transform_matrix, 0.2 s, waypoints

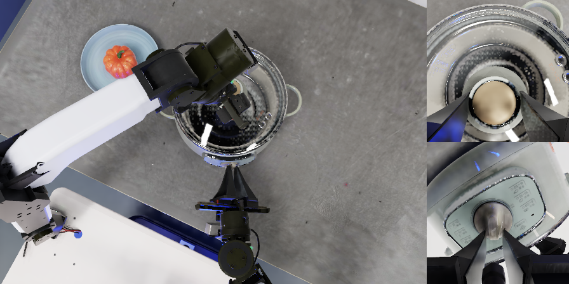R 277 -30 100, 88 44 -19, -29 81 51, 14. L 409 42 183, 36 -23 -91, -54 -84 0, 45. Camera 211 -13 805, 15 7 -99, 42 -91 0
right matrix: -0.373 -0.294 0.880 0.277 0.393 0.809 0.436 -0.030 -0.840 0.509 -0.186 0.100; gripper: 0.014
left matrix: 0.764 -0.538 0.356 0.409 -0.487 -0.843 -0.228 0.042 0.423 0.001 -0.906 0.183; gripper: 0.045

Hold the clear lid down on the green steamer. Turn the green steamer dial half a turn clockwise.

right matrix: -0.474 -0.097 0.875 0.277 0.715 0.539 0.446 -0.032 -0.515 0.837 -0.186 0.096; gripper: 0.013
left matrix: 0.777 -0.532 0.337 0.405 -0.486 -0.847 -0.214 0.043 0.399 0.003 -0.917 0.178; gripper: 0.000
